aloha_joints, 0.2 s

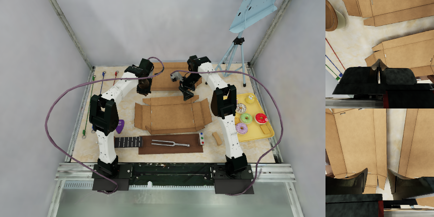R joints 18 143 136 -80 -36 -68, 438 -86 75, -16 57 -80, 98 -1 -20, 63. L joints -24 115 102 -55 -6 -13, 416 141 122, 37 -5 -93, -17 -99 -1, 0. Camera -162 0 960, 50 4 -87, 1 -100 -4
[-0.411, 2.008, 1.776, -0.963, -0.104, -0.219, 0.00, 0.318, 2.498, 2.377, -1.404, -0.622, -1.180, 0.70]

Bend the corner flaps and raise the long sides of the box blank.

[-0.401, 2.008, 1.777, -0.967, -0.090, -0.208, 0.00, 0.310, 2.540, 2.455, -1.450, -0.630, -1.209, 0.71]
